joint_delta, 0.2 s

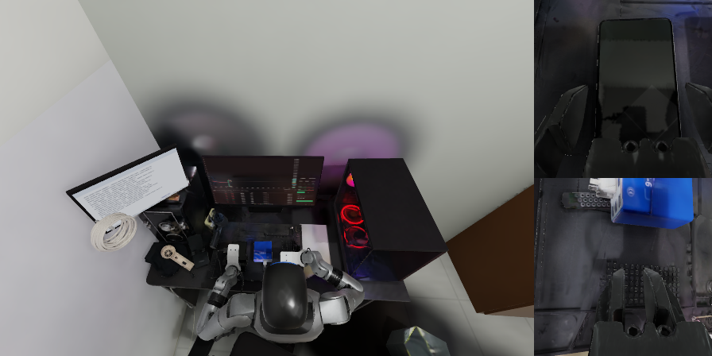R joints -26 -37 43 -32 -7 46 47, 240 -13 84, 28 62 -74, 94 -1 35, 15. L joints 15 48 -3 -26 -57 37 24, 260 223 33, 75 2 -66, 3 -100 1, 83. Camera -114 37 1086, 64 4 -77, 3 -100 -3

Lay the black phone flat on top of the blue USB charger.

R500500500500500500500499 L496500494508507498498501
